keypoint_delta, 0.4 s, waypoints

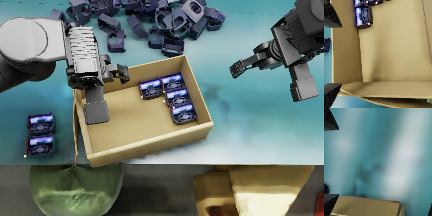R 293 659 390, -6 98 20, -96 0 -29, 107. L -105 679 349, 1 97 26, -98 5 -17, 100. Camera 850, 7 92 38, 100 -8 0

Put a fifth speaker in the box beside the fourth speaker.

R500500500504500502496500499 L362501457497497493486508487
